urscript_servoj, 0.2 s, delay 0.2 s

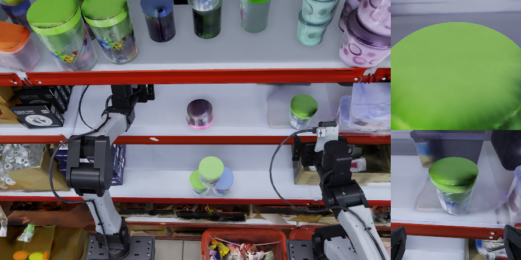R joints 11 38 31 -15 6 2, 284 -272 424, 92 8 -38, 8 -100 0, 97. L joints -2 104 67 12 -1 0, 533 292 376, 90 -2 -43, -3 -100 0, 98. Camera -250 -1 1339, 52 7 -85, 4 -100 -6
servoj([0.1899, 0.6633, 0.5341, -0.2654, 0.1030, 0.0422]) # right
rq_move(3) # right
servoj([-0.0405, 1.8139, 1.1618, 0.2103, -0.0102, -0.0046]) # left
rq_move(1) # left

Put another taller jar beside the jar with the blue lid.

rq_move(0) # right
servoj([-0.0387, 1.8622, 1.2094, 0.2156, -0.0105, -0.0028]) # left
